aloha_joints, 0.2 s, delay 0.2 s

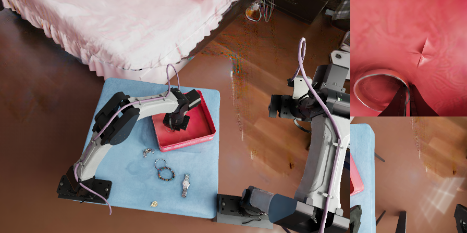R joints -14 74 90 -78 -5 -11, 278 -360 312, 47 -2 -88, -2 -100 1, 90. L joints -47 133 100 -57 0 -34, 301 -9 18, 0 0 -100, -21 -98 0, 3. Camera -104 -30 908, 46 3 -89, 11 -99 2
[-0.814, 2.317, 1.752, -1.002, -0.004, -0.602, 0.03, -0.236, 1.300, 1.573, -1.359, -0.093, -0.194, 1.00]

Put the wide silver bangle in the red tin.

[-0.818, 2.323, 1.749, -1.004, -0.005, -0.615, 0.00, -0.236, 1.300, 1.573, -1.359, -0.093, -0.194, 1.00]
